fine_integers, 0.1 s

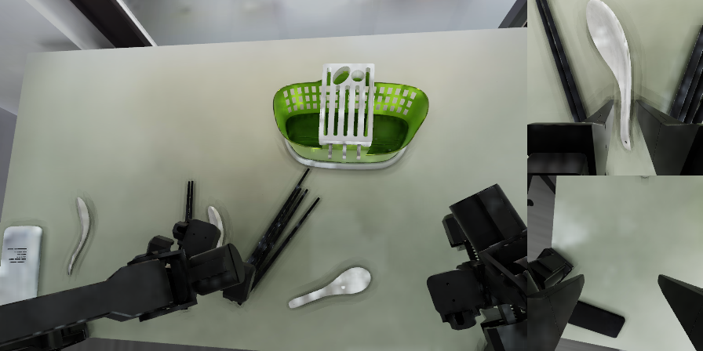R 130 -316 108, -1 -1 -100, 95 30 -1, 86. L 140 108 15, 24 -5 -97, -25 -97 -1, 25. Camera 128 -113 775, 22 17 -96, 5 -99 -16
12950,-31584,10760,-18573,-25287,217,8600,13984,10751,1480,30742,-3860,3843,2492

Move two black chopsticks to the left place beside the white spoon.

12940,-31574,10738,-18550,-25288,231,8600,13990,10743,1491,30756,-3866,3826,2499
